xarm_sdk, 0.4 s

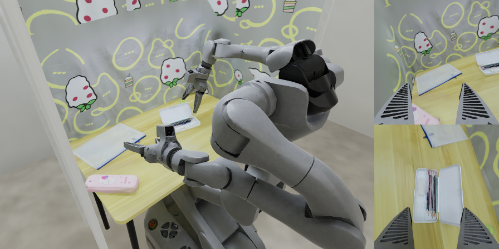R 594 -177 117, 22 27 -94, 97 -18 17, 119. L 370 254 204, 94 -2 -34, -12 -95 -28, 120. Camera -276 568 765, 63 -53 -56, -64 -77 0
right.set_servo_cartesian([594.1, -176.9, 116.6, 169.6, -17.6, 82.7])
right.set_gripper_position(845)
left.set_servo_cartesian([369.7, 253.6, 204.2, -140.6, -64.1, -43.5])
left.set_gripper_position(847)

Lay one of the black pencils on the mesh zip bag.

right.set_servo_cartesian([573.3, -186.8, 73.3, 166.9, -5.3, 80.3])
right.set_gripper_position(231)
left.set_gripper_position(845)
